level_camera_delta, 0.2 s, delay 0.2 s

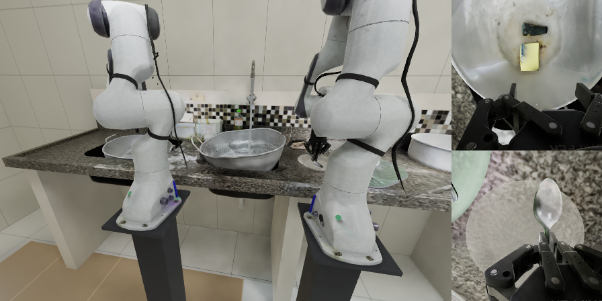R 449 398 885, 0 100 0, -100 0 0, 9. L -511 324 1146, 2 100 4, 37 -5 93, 88. Camera 628, 0 37 93, 100 0 0

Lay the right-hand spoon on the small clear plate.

R504512508501499500491 L500500500500500500500
